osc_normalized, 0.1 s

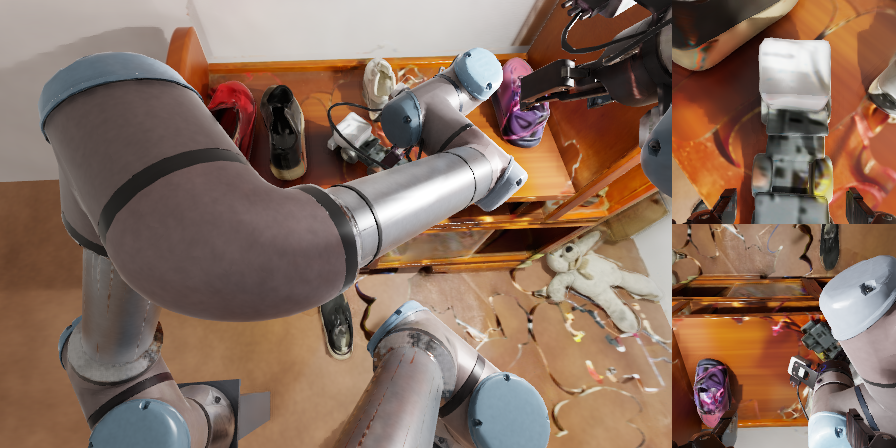R 378 -319 1081, 48 0 -88, 2 100 1, 87. L 540 -188 748, 20 23 -95, 74 -68 0, 87. Camera 66 -3 1420, 41 -5 -91, -7 -100 2

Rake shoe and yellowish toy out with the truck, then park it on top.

[0.000, 0.000, 0.000, 0.000, 0.000, 0.000, -0.99, 0.015, 0.054, 0.034, -0.004, 0.002, 0.022, -1.00]
